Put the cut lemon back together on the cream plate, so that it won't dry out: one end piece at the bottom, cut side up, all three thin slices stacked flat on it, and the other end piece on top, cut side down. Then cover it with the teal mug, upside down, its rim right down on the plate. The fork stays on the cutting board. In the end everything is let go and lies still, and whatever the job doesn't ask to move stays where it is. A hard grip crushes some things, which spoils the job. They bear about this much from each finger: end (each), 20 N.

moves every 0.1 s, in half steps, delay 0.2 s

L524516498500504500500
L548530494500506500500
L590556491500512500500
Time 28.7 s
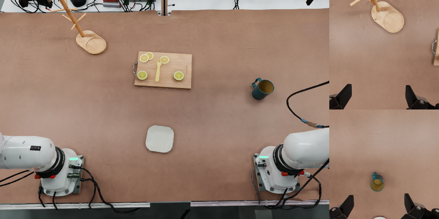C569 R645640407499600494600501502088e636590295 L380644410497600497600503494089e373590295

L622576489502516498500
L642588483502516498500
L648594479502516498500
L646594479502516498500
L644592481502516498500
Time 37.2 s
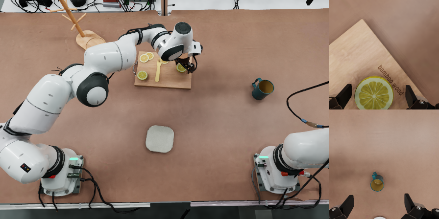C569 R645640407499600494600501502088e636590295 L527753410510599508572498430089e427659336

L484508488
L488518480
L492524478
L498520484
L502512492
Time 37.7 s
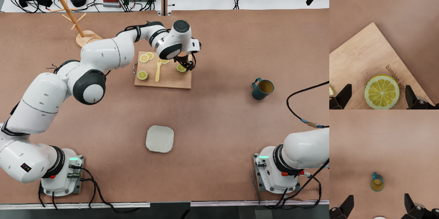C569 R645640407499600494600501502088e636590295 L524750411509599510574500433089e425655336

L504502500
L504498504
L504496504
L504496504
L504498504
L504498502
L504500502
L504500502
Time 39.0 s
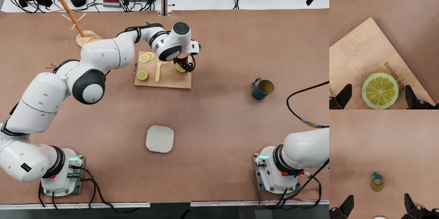C569 R645640407499600494600501502088e636590295 L524752410509599510574500433089e425654336

L502506496498502500483
L502504496498502500483
L502502498498502500484
hold
hold
hold
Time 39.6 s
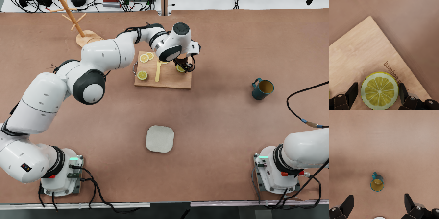C569 R645640407499600494600501502088e636590295 L524752410509599509574500433072e425655336

hold
hold
hold
hold
L500500498500500500491
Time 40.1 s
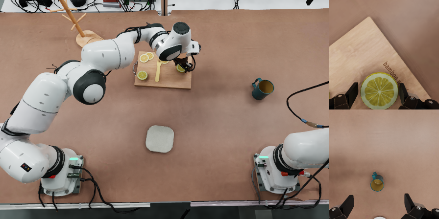C569 R645640407499600494600501502088e636590295 L524752410509599509573499432072e425655336

L500500500500500500491
L500500500500500500492
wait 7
L500500500500498500492
L500500500500498500492
L500500500500500502493
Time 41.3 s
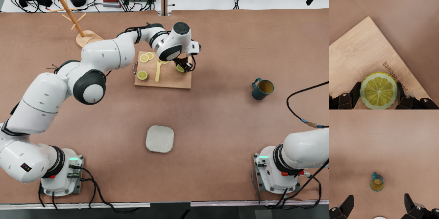C569 R645640407499600494600501502088e636590295 L524752410509599509573499432063e425655336

hold
L500474500
L500448502
L490418474
L480394442
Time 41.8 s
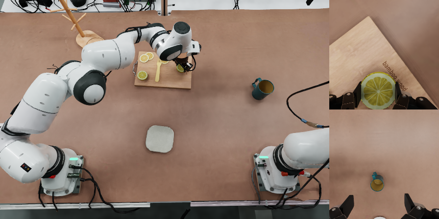C569 R645640407499600494600501502088e636590295 L525751410509599508574499432055e425654336

L459410394
L435438354
L417468329
L403490317
L395496315
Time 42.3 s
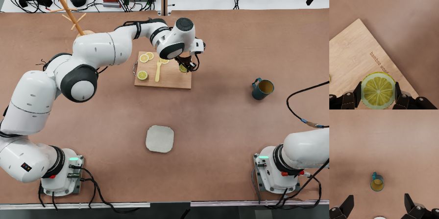C569 R645640407499600494600501502088e636590295 L527738398510599508572498431055e422640333

L393496319504496502500
L393492323504496502500
L395488327506496502500
L397486331506496502500
L399486335506496500500
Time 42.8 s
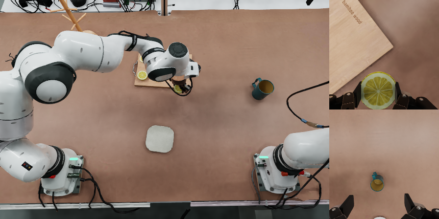C569 R645640407499600494600501502088e636590295 L518739366509599506572498431055e414619324

L401488337508496500500
L403488339508496500500
L405488339508496500500
L407488339508496500500
L409498345508496498500
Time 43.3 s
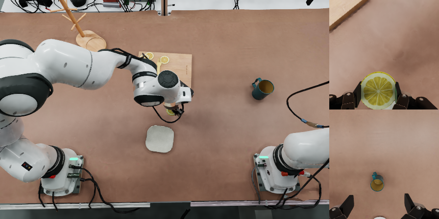C569 R645640407499600494600501502088e636590295 L508738335508600505572498431055e408606311

L411508353508494498500
L425534394506494498500
L438556434506494498500
L454562476506496498500
L466562498506496498500
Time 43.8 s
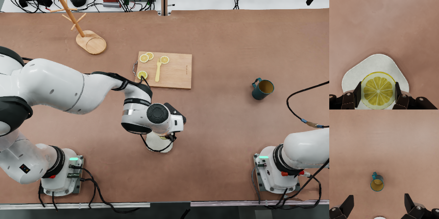C569 R645640407499600494600501502088e636590295 L498741307508600506572499431055e405599300

L476556502
L482548498
L488532496
L492516496
L494506498
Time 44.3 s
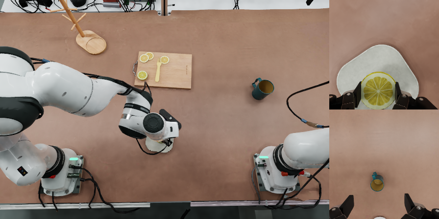C569 R645640407499600494600501502088e636590295 L494750305507599508573501432055e409601301

L494502498
L492502498
L490502498
L488504496
L486504496
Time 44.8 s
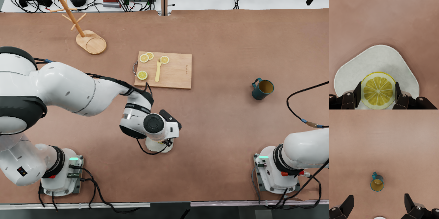C569 R645640407499600494600501502088e636590295 L495751306507599509573501432055e410602302

L486502496
L490498498
L494496500
L498494502
L500492504
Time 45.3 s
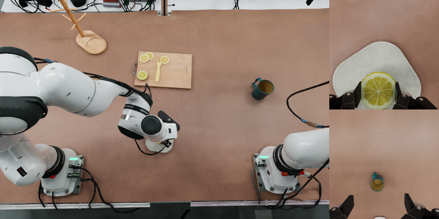C569 R645640407499600494600501502088e636590295 L493753305508599509574500432055e410602302

L500492504
L500492504
L498494504
L498496502
L496498502
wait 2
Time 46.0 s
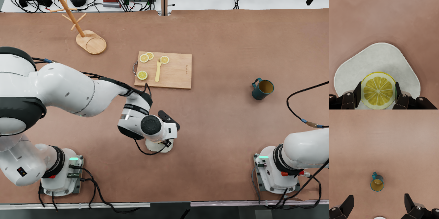C569 R645640407499600494600501502088e636590295 L493752305509599509574500432055e410602301

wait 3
L498506502
L498514502
L496518502
L498520500
L502518496
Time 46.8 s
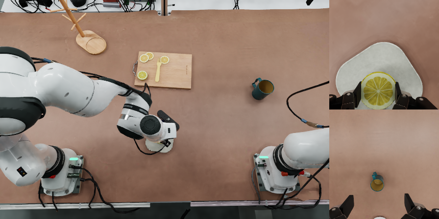C569 R645640407499600494600501502088e636590295 L493752305508599510574500432055e410602301

L506516492
L510514490
L510514490
L510514492
L510514492
L508514492
L508512494
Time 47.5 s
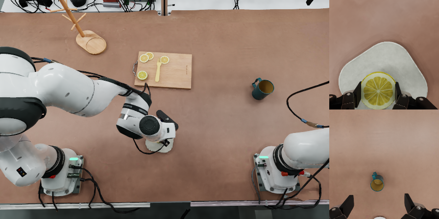C569 R645640407499600494600501502088e636590295 L491753306508599511574502432055e410602301

L506510496
L508506500
L508500502
L508498504
L506496502
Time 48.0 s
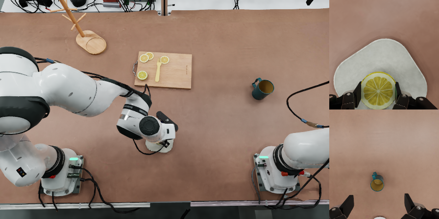C569 R645640407499600494600501502088e636590295 L492755305508599509574500432055e411603302

hold
hold
hold
hold
hold
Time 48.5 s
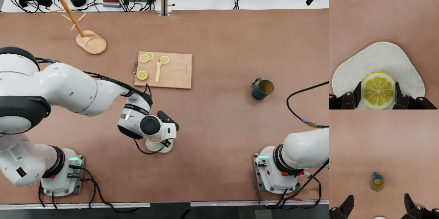C569 R645640407499600494600501502088e636590295 L493755305509599509574500432055e411603302

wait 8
L500502500
L500506500
L500506502500500498511
L500506502500500498511
L500506502498500498533
L500504500498500500523
